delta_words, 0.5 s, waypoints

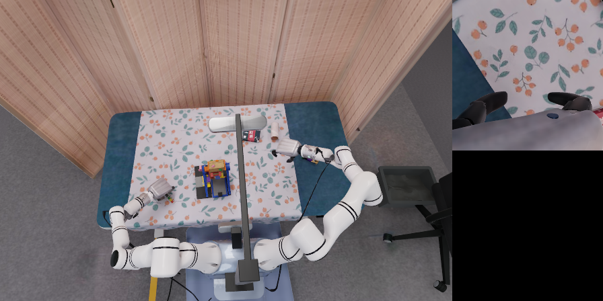R 253 1176 568, -11 98 -16, -88 -2 47, 51, tips -10 90 129, -21 131 150, -26 82 95, -39 82 75, -56 86 66. L -340 1336 437, 19 97 -17, 69 -1 72, 30, tips 16 93 117, 38 126 140, 39 81 90, 54 82 79, 65 87 60. Camera 1359, -2 89 46, 100 2 0

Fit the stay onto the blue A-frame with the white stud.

R right 1 away 1 tipaway 0 close 1t500500501i500501500 L right 2 down 2 away 2 tipaway 0 close 30t498503494i500490497r500500500
